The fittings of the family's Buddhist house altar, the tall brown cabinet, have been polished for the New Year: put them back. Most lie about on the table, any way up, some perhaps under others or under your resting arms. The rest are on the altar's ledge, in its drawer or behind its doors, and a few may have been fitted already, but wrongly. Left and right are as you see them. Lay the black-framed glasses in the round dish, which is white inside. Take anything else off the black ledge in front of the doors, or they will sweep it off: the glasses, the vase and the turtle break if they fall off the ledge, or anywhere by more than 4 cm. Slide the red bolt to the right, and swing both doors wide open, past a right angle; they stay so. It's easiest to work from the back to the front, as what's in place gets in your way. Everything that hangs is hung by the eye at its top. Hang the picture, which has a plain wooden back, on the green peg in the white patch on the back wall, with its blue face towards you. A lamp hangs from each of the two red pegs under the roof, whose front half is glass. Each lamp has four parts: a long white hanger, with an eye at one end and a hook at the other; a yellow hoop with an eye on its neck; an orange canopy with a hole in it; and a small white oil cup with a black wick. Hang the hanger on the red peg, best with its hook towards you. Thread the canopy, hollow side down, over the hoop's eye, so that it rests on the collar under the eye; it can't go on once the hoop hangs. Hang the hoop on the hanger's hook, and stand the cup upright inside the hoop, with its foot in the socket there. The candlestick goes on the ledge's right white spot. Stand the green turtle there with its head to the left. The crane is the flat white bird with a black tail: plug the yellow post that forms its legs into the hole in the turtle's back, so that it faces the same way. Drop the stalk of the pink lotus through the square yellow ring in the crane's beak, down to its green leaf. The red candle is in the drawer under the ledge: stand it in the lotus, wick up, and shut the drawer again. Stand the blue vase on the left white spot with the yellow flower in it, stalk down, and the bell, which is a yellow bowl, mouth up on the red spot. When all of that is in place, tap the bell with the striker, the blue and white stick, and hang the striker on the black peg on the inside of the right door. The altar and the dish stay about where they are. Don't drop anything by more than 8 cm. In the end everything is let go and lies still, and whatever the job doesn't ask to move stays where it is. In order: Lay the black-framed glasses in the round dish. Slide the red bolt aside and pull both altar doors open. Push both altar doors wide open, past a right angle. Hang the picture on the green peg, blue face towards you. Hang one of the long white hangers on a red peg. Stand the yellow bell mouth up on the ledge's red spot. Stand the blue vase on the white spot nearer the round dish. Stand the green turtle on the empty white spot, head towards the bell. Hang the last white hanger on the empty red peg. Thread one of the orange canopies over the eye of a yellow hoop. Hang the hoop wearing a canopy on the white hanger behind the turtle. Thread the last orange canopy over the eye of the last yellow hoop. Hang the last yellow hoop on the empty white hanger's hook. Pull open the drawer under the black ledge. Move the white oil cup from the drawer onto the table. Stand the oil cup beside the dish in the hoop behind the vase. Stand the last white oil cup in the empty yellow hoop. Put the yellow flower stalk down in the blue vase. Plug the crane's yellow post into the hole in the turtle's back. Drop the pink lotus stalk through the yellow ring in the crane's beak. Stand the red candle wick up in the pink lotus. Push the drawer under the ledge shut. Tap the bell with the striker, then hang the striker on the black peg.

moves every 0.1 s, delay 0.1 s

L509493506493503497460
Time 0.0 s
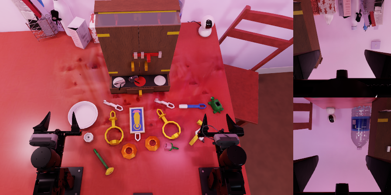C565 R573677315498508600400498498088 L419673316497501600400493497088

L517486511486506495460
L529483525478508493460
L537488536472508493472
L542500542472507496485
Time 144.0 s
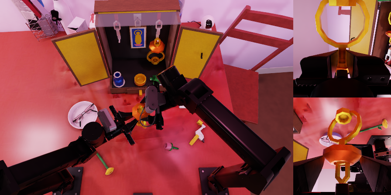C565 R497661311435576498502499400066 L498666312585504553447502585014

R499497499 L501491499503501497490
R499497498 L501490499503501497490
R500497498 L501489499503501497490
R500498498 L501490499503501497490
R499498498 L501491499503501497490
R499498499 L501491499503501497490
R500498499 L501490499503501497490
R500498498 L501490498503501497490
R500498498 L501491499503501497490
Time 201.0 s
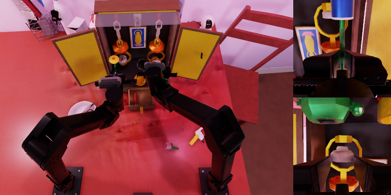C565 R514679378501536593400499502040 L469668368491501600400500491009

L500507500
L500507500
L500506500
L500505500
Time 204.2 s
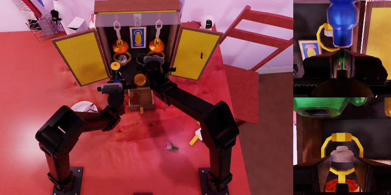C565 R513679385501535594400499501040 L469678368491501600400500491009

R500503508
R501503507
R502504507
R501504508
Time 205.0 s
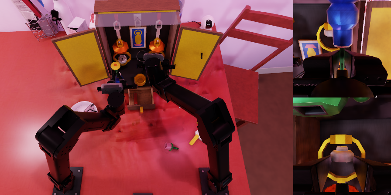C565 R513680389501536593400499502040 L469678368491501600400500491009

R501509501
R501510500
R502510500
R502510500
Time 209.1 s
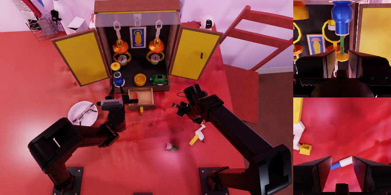C565 R549702319493598519410485540038 L470678351491501600400500491024

R527512444477521506500
R523511454482518505500
R518510463486515503500
R510505479492509502500
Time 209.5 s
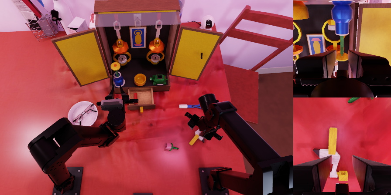C565 R558706302487599497423492563038 L470678351491501600400500491024

R504501489496504501500
R501499495
R501499495
R502499495
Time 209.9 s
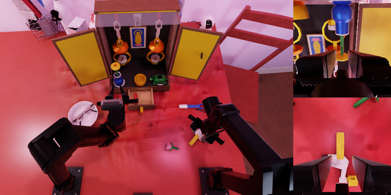C565 R560707299485599493426493567038 L470678351491501600400500491024

R502499495
R501499495
R501499495
R501509494
R500520492
R499522493
R499518496
R500510498
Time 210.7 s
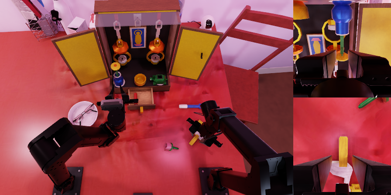C565 R559714297485599492426494567038 L470678351491501600400500491024

R500503497
R500500497
R501500496
R501499496499500499463
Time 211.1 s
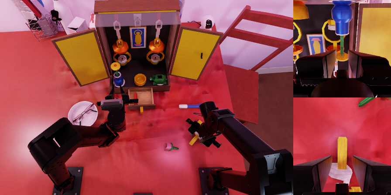C565 R559715298485599493427493567038 L470678351491501600400500491024

R501499496499500499463
R501500495499500499478
R502500496499501499486
R502499496499501499486
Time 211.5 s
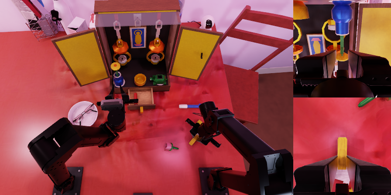C565 R559715298485599494426493567015 L470678351491501600400500491024

R502499496499501499486
R502482495
R502464495
R502471495
R502489493497500499490
R503498492497500499490
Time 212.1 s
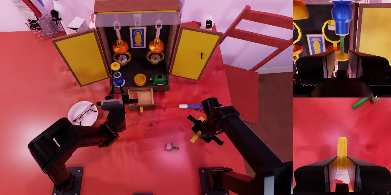C565 R559707299485599495426492567015 L470678351491501600400500491024

R502498495
R502498496
R502498496
R502498496
R502498496
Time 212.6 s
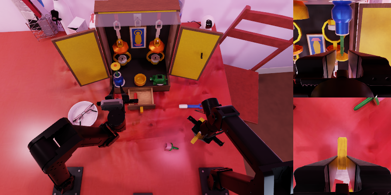C565 R559707298485599494426493567015 L470678351491501600400500491024

R502499497
hold
hold
hold
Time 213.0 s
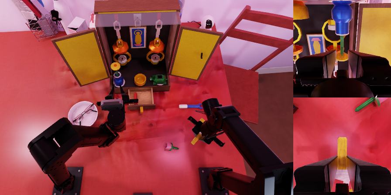C565 R559707297485599493427494568015 L470678351491501600400500491024

hold
R497496511504496498490
R494491522509493497490
R488486539517486494490
R484484549523482491490
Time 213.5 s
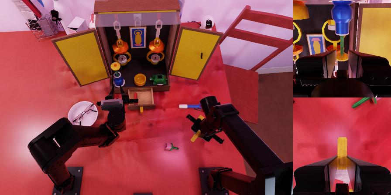C565 R558705302489599499422492562015 L470678351491501600400500491024

R478482554527480490490
R475481554528480490490
R472479552529480491490
R469477551529481492490
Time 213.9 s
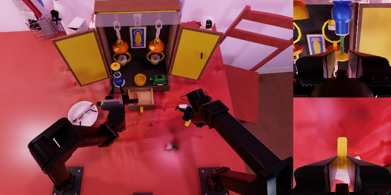C565 R550699319497596528408486536015 L470678351491501600400500491024

R466474549530483493490
R464473548531485494490
R463471547531487494490
R462471546531489495490
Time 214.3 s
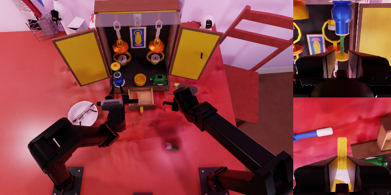C565 R539692334496583556402487513015 L470678351491501600400500491024

R462472545532491495490
R462471546534493496490
R467477549535496497490
R472481552536499497490
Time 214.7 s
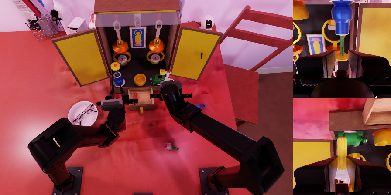C565 R524683352492553584400494495015 L470678351491501600400500491024

R483489545531501498490
R492494536526502499490
R497493521516502501490
R499492509508501502490
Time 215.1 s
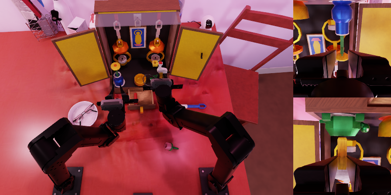C565 R519683367495524597400501495015 L470678351491501600400500491024

R497491502504499502490
R497495501502499501490
R497496501
R497497501
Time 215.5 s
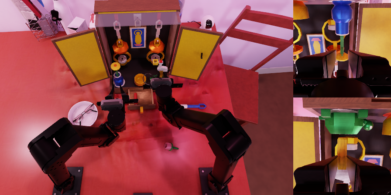C565 R519682368496520598400501495015 L470678351491501600400500491024

R497497501
R497496501
R497496501
R497497501
R498497501
R498497501
R497497501
R497497501
R498497501
R497497501
R497497501
R497497501
R498497501
R498497501
R498497501
R497497501
R498497501
R498498500
R498499500
R498499500
R498502500
R498505500
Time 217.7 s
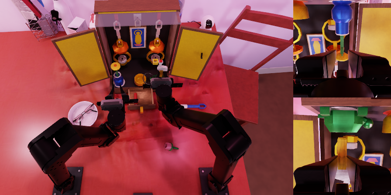C565 R519681369496519598400501495015 L470678351491501600400500491024

R498507500
R499509499
R499510499
R499509499
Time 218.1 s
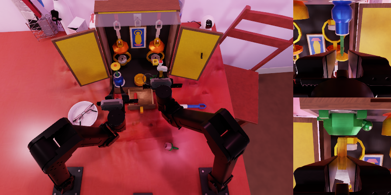C565 R519682369496518598400500496015 L470678351491501600400500491024

R499509499
R499509499
R499510499
R499510499
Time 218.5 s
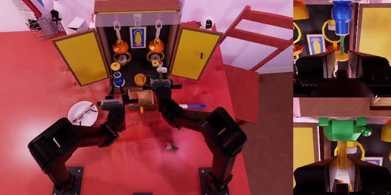C565 R519685369495518598400500495016 L470678351491501600400500491024

R499513499
R500500500500500500490
R500500500
hold
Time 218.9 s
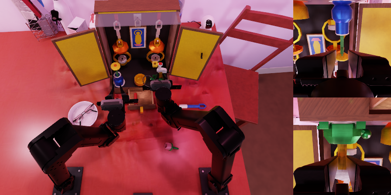C565 R519686369495517598400499495016 L470678351491501600400500491024

hold
hold
R500495500
R500490499
R500486499
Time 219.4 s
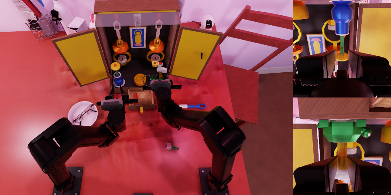C565 R519684369495517598400499495016 L470678351491501600400500491024

R500486499
R500493499
hold
hold
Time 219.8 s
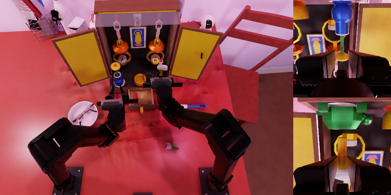C565 R519680369495517598400499495016 L470678351491501600400500491024

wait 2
R499503500
R499506501499500500490
R500506502
R500507502
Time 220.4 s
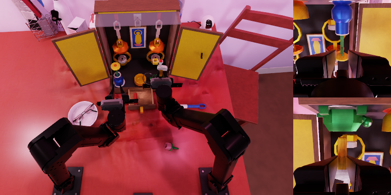C565 R519681369496518598400500496016 L470678351491501600400500491024

R500507503
R500505503
R500505502
R499506501
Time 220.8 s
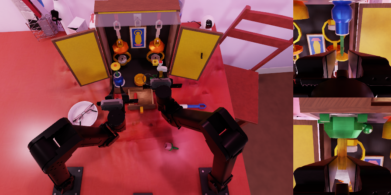C565 R519684369496518598400500496016 L470678351491501600400500491024

R499506501
R500507501
R500510500
R500510500
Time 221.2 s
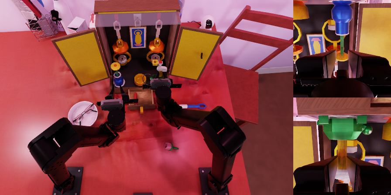C565 R519684370496516599400499496016 L470678351491501600400500491024

R500513499
R500500500500500500490
hold
R500502500
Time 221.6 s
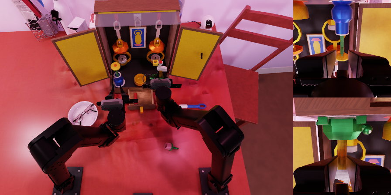C565 R519684370496515599400498497016 L470678351491501600400500491024

hold
hold
R499494499498499499490
R499486498496498499490
R499487499497498499490
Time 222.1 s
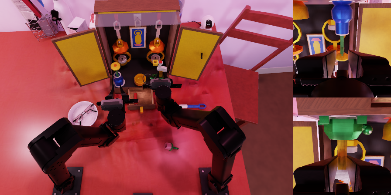C565 R519683370496517598400499496016 L470678351491501600400500491024

R499496500
R500504500
R500502500
hold
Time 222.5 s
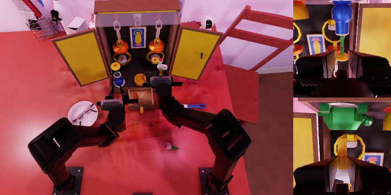C565 R519680370496519598400500496016 L470678351491501600400500491024

hold
R500504498
R499506497
R499506497
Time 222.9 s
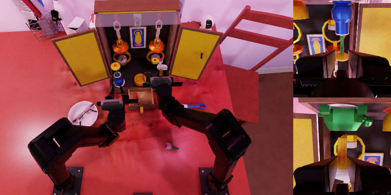C565 R519681369495519598400500495016 L470678351491501600400500491024

R498505497
R498506496
R498506496
R499506497
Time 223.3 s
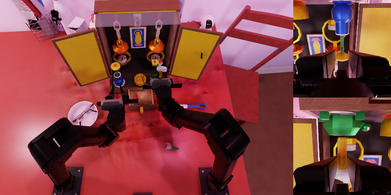C565 R518683368494519598400500494016 L470678351491501600400500491024

R500507499
R500506499
R500509499
R500512498
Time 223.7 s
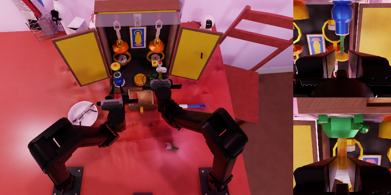C565 R518683368494518598400499494016 L470678351491501600400500491024

R500500500500500500490
R500500500500500500490
R500502500
hold
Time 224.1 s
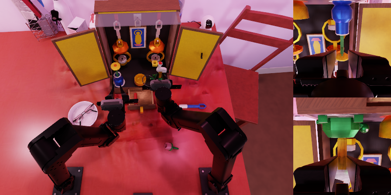C565 R518683368495517598400498495016 L470678351491501600400500491024

hold
R501495499499500499490
R501489498498500498490
R501491498
R500494499
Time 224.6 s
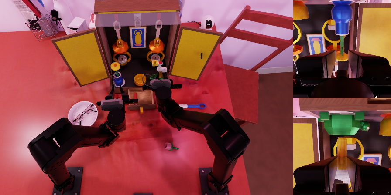C565 R519682368495518598400500495016 L470678351491501600400500491024

hold
hold
R499498500
R499498500
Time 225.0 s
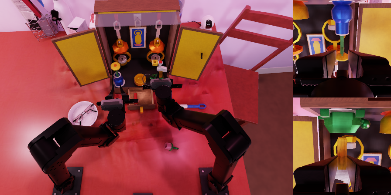C565 R519681368495519598400500495016 L470678351491501600400500491024

R500498500
R500498500
R499498500
R499498500
R500498500
R499498500
R499498500
R500498500
R500498500
R499498500
R499498500
R499498500
R500498500
R499498500
R500498500
R500498500
R499498500
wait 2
R499501501
R498504502
R498504502
R498505502
R498505503500500500490
R499505502
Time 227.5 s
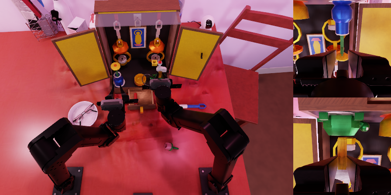C565 R518683368495519598400500495016 L470678351491501600400500491024

R499506501
R499508501
R500508501
R500510500
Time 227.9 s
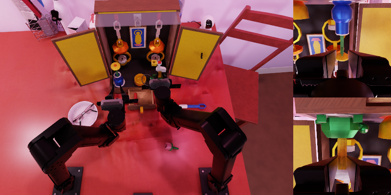C565 R518684369495518598400499495016 L470678351491501600400500491024

R500513499
R500513499
R500500500500500500490
R500500500
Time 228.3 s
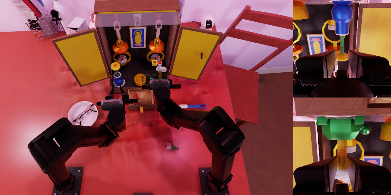C565 R518684369497516599400499497016 L470678351491501600400500491024

hold
hold
hold
R499494499498499499490
R498487498497498499490
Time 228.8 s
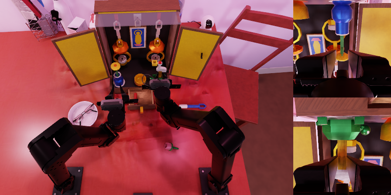C565 R518684369496517598400499496016 L470678351491501600400500491024

R499489498
R499496499
hold
hold
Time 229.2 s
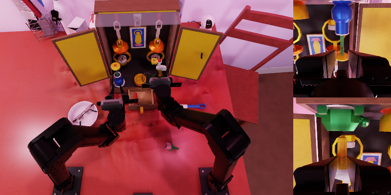C565 R518681369495519598400500495016 L470678351491501600400500491024

hold
hold
R501503500
R503505500
R503505500
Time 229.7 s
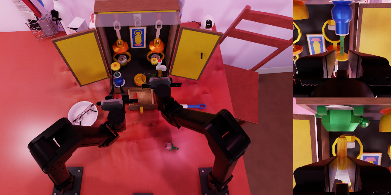C565 R518681369495519598400500495016 L470678351491501600400500491024

R505507500
R505507499
R505507500
R503506500
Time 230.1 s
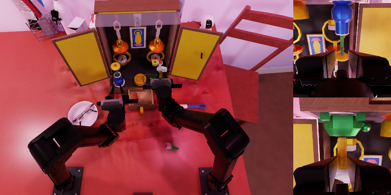C565 R519683368495519598400500495016 L470678351491501600400500491024

R502508500
R502508500
R502510500
R502513499
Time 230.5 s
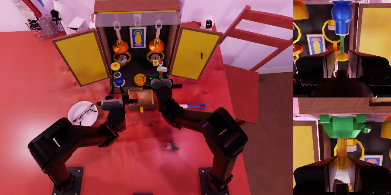C565 R519684369495517598400498495016 L470678351491501600400500491024

R502513499
R500500500500500500490
hold
hold
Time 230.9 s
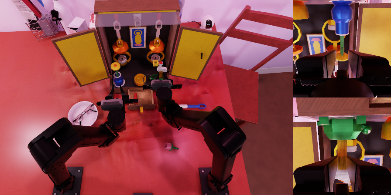C565 R519684369495516599400498495016 L470678351491501600400500491024

hold
hold
R499502500498500499490
R498502501497500497490
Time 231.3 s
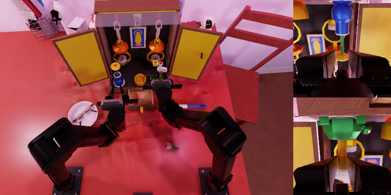C565 R519684369495517598400498495016 L470678351491501600400500491024

R498504501498500498490
R499506500
R500507500
R500509500
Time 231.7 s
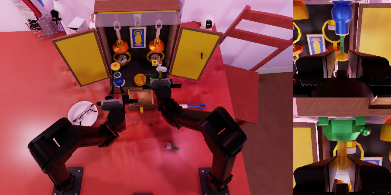C565 R518685369495518598400499495016 L470678351491501600400500491024

R500510499
R500508499
R500508500
R500508500
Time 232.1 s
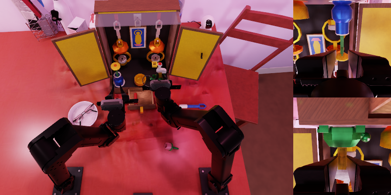C565 R518688369495519598400500495016 L470678351491501600400500491024

R500507500
R500506500
R500504500
hold
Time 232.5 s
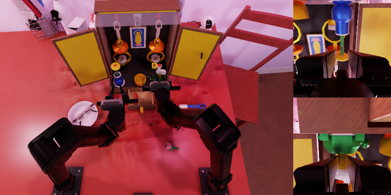C565 R518690369495519598400500495016 L470678351491501600400500491024

R500502499
R500502499
R500502499
R500502500
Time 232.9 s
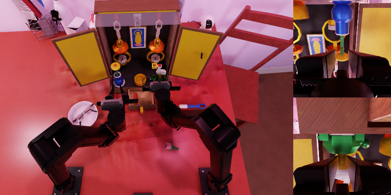C565 R518690369495519598400499495016 L470678351491501600400500491024

R500502500
hold
hold
hold
hold
